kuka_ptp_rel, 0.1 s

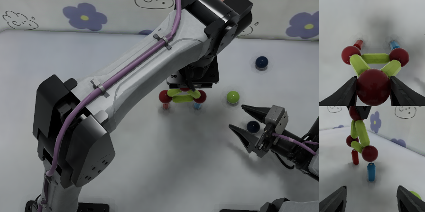R joints -30 95 15 15 -83 -65, 244 -177 90, 54 83 -12, 84 -54 0, 55. L joints -44 121 114 -84 -5 -48, 301 -38 159, 5 7 -100, 9 -99 -7, 34. Camera 48 1 721, 33 3 -94, 4 -100 -2

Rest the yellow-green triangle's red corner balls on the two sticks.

R: GRIP(55.7)
L: PTP_REL {A1 0.04, A2 -0.04, A3 -0.43, A4 0.41, A5 0.00, A6 0.04}
L: GRIP(0.0)
